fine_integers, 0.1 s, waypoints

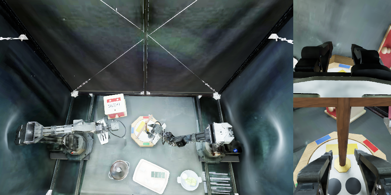R 113 -19 113, 50 78 -37, 84 -54 1, 39. L 54 243 158, 6 -18 -98, 95 31 0, 35. Camera -206 -10 1247, 44 0 -90, 2 -100 1
11274,-1922,11283,-19556,-10870,-13347,3906,5375,24340,15765,17554,24106,-1697,3458

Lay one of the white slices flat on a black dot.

8976,-4668,12654,-19581,-10795,-13387,5800,5227,24570,14940,17667,24265,-1371,3426
